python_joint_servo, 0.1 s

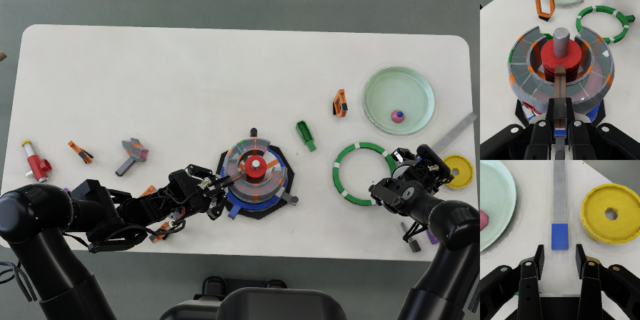R joints 79 -24 -50 71 1 -28 -28, 436 -412 44, 42 -45 -78, -73 -68 0, 41. L joints -98 32 50 -111 78 22 11, 341 71 174, 42 -64 -64, -83 -55 0, 13. Camera 140 29 1358, 21 1 -98, 5 -100 0
right.servo_j([1.386, -0.414, -0.865, 1.232, 0.022, -0.487, -0.491])
right.gripper.move(0.041)
left.servo_j([-1.714, 0.557, 0.881, -1.941, 1.365, 0.388, 0.190])
left.gripper.move(0.013)

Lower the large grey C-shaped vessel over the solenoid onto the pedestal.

right.gripper.move(0.040)
left.servo_j([-1.696, 0.543, 0.881, -1.925, 1.368, 0.394, 0.193])
left.gripper.move(0.000)
